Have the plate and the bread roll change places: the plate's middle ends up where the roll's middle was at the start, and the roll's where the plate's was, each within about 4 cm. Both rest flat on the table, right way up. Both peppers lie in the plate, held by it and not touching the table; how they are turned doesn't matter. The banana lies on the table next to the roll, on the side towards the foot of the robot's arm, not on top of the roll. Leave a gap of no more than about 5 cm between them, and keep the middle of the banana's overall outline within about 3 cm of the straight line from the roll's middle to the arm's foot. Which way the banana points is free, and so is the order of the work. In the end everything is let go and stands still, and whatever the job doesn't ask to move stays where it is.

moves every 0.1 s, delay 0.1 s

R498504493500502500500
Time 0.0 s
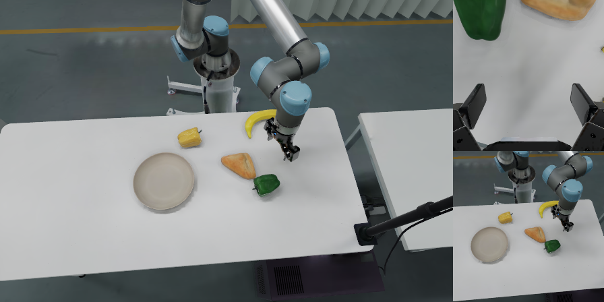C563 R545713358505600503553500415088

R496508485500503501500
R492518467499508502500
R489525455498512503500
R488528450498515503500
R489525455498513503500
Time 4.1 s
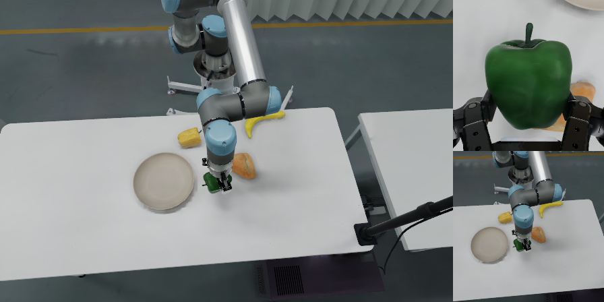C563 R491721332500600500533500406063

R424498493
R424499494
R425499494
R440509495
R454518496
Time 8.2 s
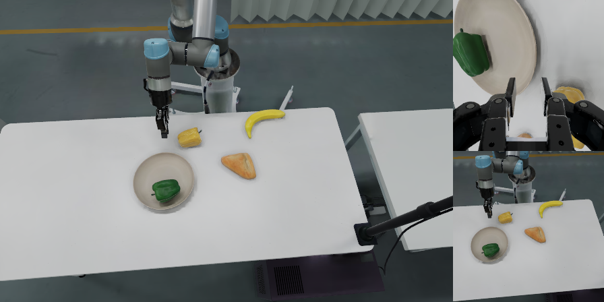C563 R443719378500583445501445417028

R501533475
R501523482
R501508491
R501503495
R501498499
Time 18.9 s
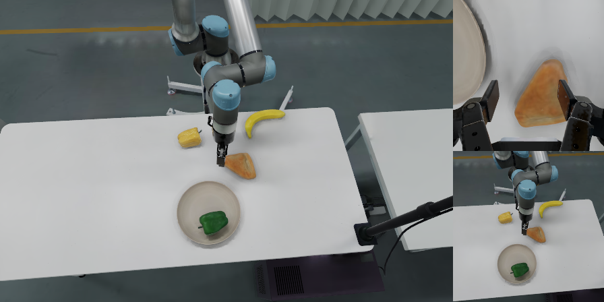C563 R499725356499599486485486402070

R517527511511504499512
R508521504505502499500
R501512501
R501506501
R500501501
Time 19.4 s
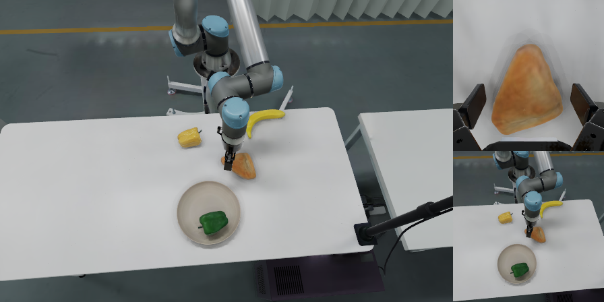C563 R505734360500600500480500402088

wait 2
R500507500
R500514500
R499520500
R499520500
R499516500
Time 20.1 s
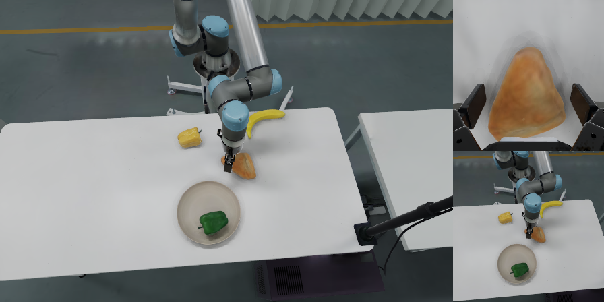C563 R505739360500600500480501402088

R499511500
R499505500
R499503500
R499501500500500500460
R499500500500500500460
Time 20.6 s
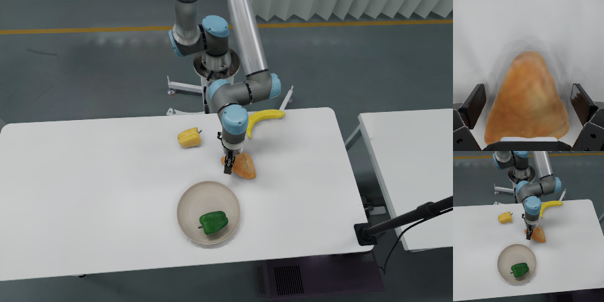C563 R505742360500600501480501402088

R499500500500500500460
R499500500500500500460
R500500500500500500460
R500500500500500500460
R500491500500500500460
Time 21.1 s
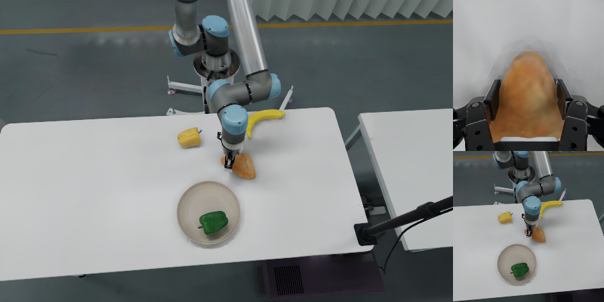C563 R505743360500600501480501402059

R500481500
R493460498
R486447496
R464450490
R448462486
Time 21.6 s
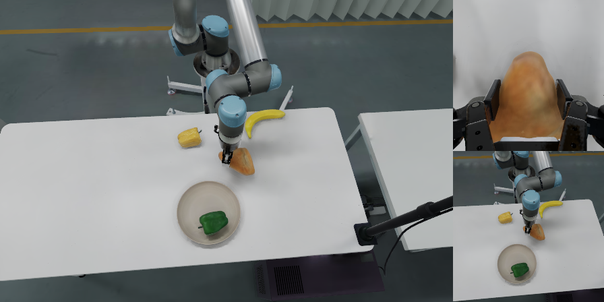C563 R500727359500600501480501402059

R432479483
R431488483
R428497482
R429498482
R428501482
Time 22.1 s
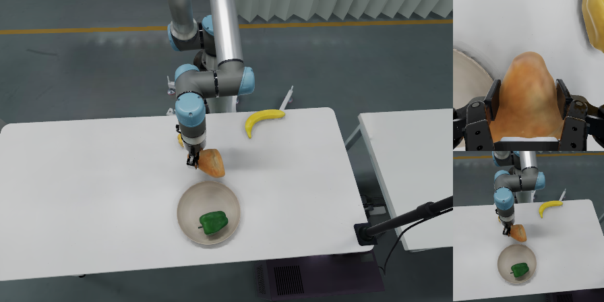C563 R468721351500600501480501402059

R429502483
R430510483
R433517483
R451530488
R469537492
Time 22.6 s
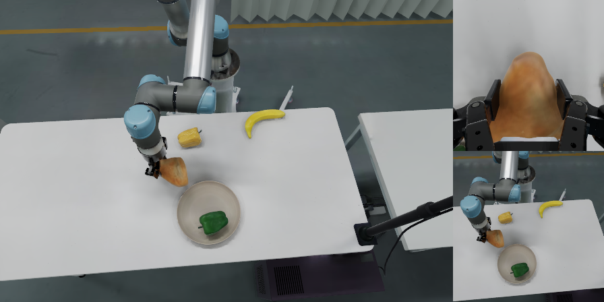C563 R440726345500600501480501402059

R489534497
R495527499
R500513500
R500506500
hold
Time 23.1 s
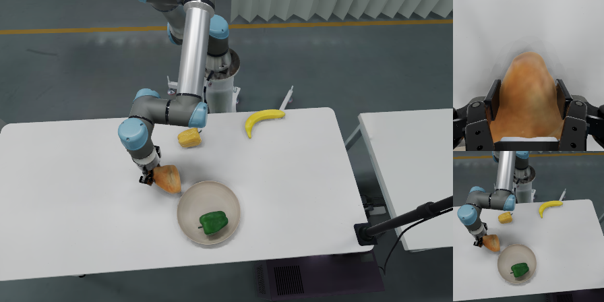C563 R435737344500600501480501402059

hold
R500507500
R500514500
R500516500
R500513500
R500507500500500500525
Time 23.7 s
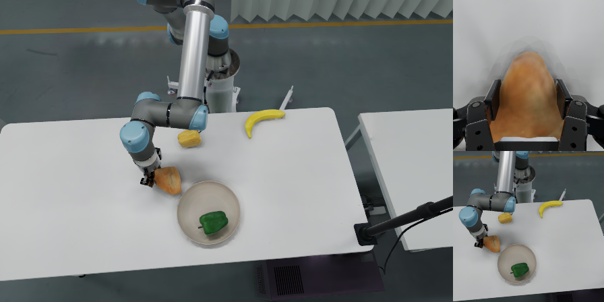C563 R435741344500600501480501402059

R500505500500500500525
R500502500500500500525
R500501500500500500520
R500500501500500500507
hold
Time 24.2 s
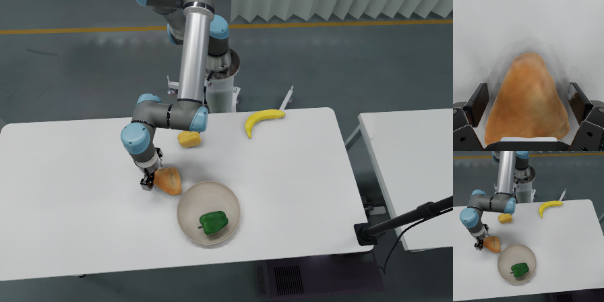C563 R435743344500600501480501402083

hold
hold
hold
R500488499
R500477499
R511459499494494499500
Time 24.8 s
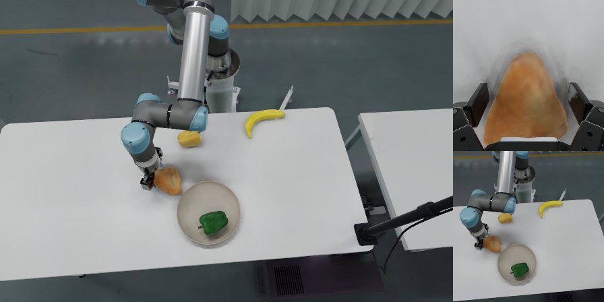C563 R435741344500600501480501402083

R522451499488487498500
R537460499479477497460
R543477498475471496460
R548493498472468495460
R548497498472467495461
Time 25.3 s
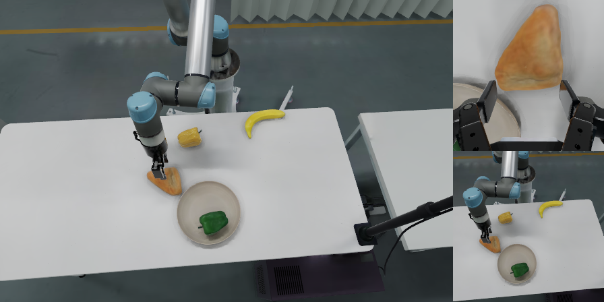C563 R447726343508597475508475404061

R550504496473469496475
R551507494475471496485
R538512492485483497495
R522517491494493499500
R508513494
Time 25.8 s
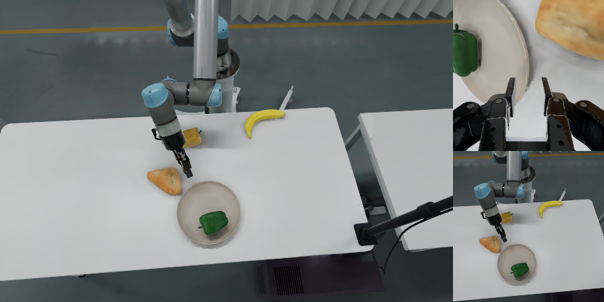C563 R467728340528582450540443429028

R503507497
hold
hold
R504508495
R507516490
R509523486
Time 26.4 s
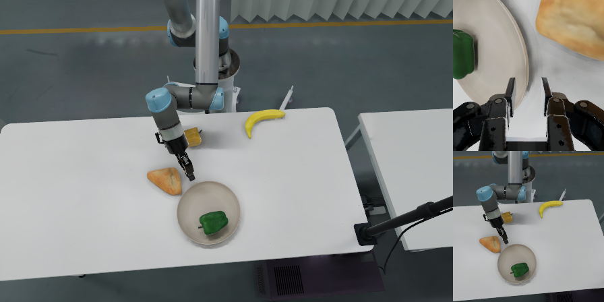C563 R469731338528582450541443429029

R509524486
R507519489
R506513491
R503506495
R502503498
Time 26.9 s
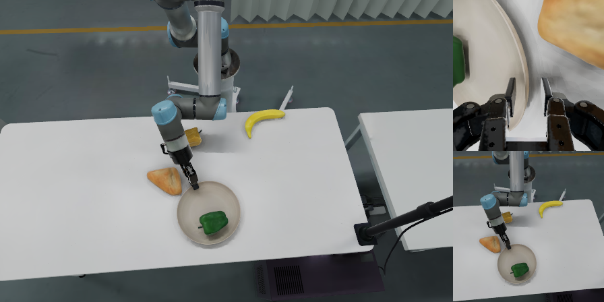C563 R472739334528582450541443429029

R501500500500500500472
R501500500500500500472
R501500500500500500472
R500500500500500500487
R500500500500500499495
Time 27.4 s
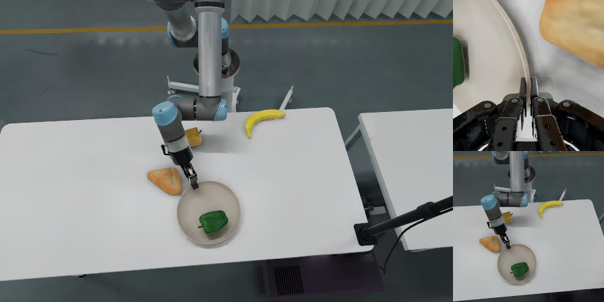C563 R472740333528582450541443429005

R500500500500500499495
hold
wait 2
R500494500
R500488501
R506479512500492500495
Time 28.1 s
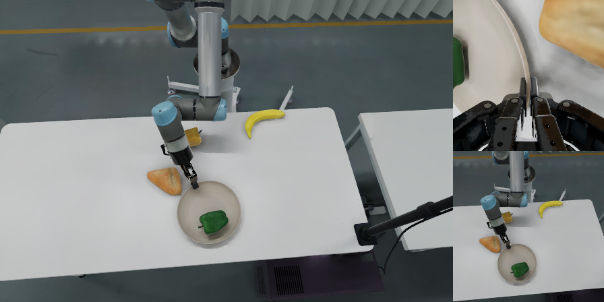C563 R472739333528582450540443429005

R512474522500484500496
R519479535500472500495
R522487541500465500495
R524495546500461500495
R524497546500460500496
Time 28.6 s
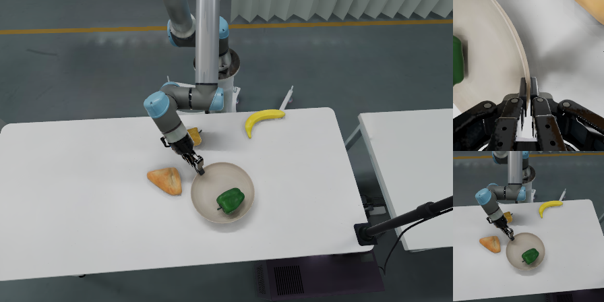C563 R479732346544582464563443447005

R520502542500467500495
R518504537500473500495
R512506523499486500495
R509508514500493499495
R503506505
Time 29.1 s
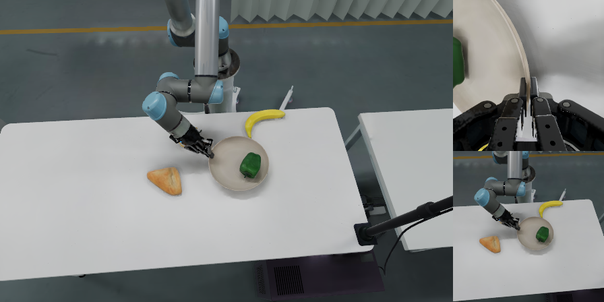C563 R487733362555582485579443477005

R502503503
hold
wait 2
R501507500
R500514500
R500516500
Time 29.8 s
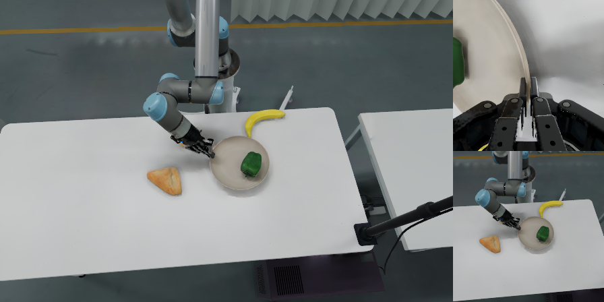C563 R487736363555582485579443478005

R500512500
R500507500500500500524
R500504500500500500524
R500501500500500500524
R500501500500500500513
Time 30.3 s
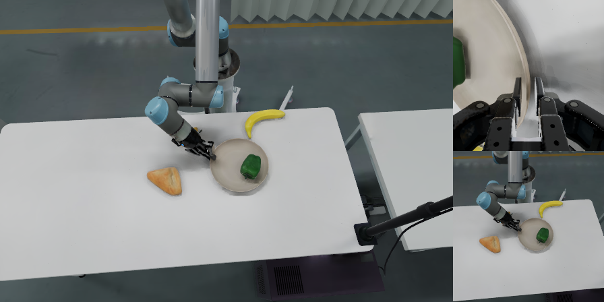C563 R487740363556582485579443478022

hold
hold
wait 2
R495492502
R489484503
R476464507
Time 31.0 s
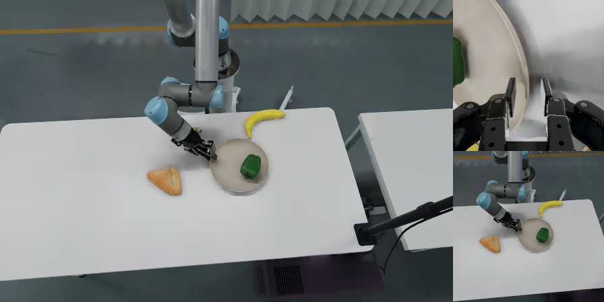C563 R486739363556582486579443478029

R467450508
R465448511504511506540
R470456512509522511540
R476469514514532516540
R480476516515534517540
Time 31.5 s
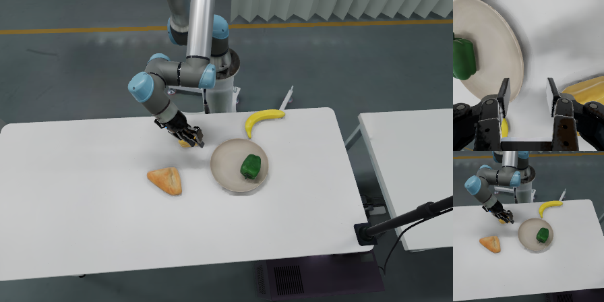C563 R473720368546587483578452460047

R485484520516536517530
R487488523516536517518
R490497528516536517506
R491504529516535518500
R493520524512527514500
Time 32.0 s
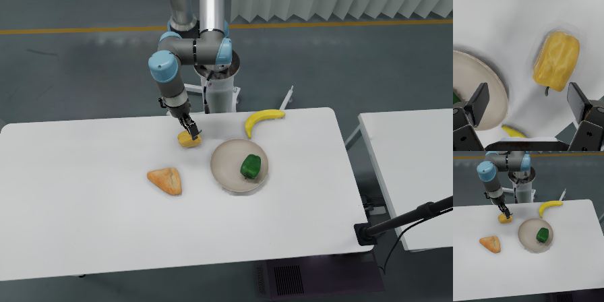C563 R466716378512599492550487414083

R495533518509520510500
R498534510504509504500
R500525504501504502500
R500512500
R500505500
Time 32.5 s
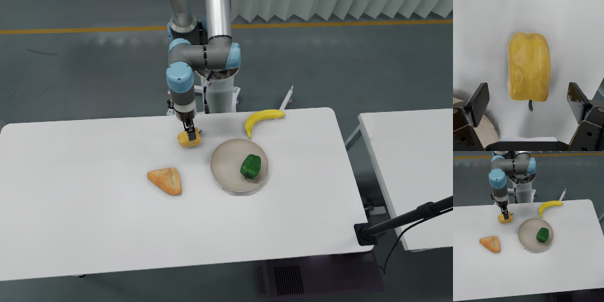C563 R465728384500600500530500404083

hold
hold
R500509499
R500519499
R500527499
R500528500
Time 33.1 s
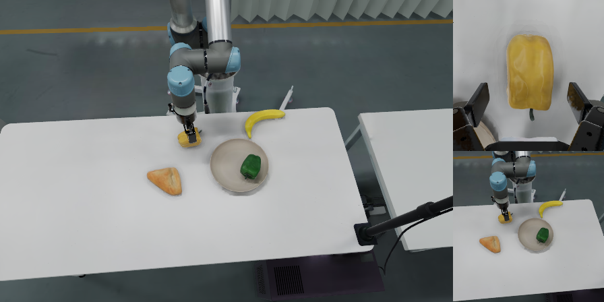C563 R465733384500600500530500404083

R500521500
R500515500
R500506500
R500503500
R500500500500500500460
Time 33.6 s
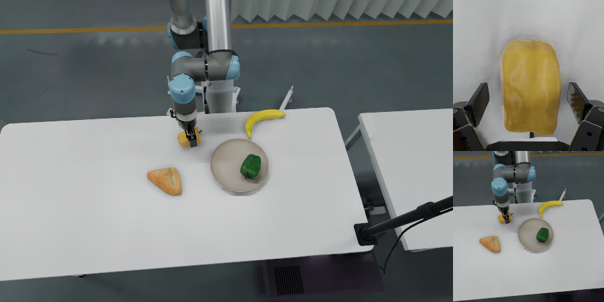C563 R465739384500600500530500404083

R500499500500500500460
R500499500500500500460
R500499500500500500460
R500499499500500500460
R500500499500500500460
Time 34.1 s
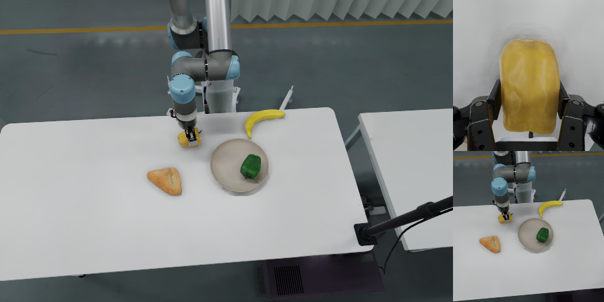C563 R465739384500600500530500404055

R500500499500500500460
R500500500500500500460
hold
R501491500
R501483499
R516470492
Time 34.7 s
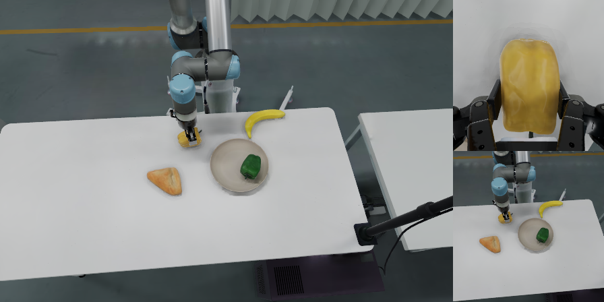C563 R465738384500600500530501404055

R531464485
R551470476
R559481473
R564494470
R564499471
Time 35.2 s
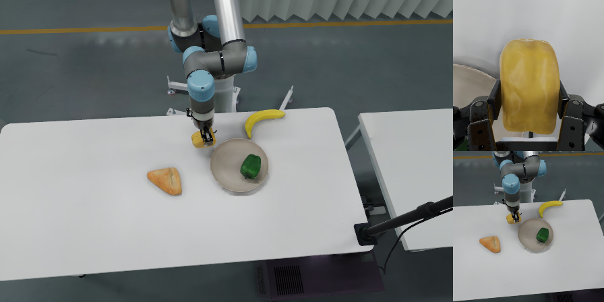C563 R483726375499600500530500404055

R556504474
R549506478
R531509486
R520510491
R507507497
